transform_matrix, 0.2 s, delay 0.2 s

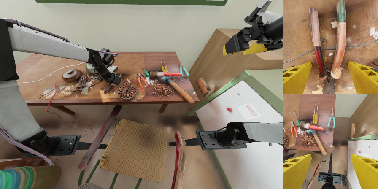R 290 -402 294, 45 6 -89, 8 -100 -2, 90. L 391 197 15, 22 -9 -97, -33 -95 1, 84. Camera -22 -3 459, 56 -3 -83, -3 -100 1
right matrix: 0.891 0.080 0.446 0.290 0.062 -0.997 0.056 -0.402 0.449 -0.022 -0.893 0.294; gripper: 0.090
left matrix: 0.918 -0.326 0.224 0.391 -0.314 -0.945 -0.089 0.197 0.241 0.012 -0.970 0.015; gripper: 0.084

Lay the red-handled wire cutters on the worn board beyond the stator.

right matrix: 0.878 0.079 0.473 0.306 0.060 -0.997 0.055 -0.345 0.476 -0.020 -0.879 0.270; gripper: 0.089
left matrix: 0.887 -0.329 0.326 0.398 -0.297 -0.944 -0.144 0.193 0.355 0.031 -0.934 0.068; gripper: 0.085
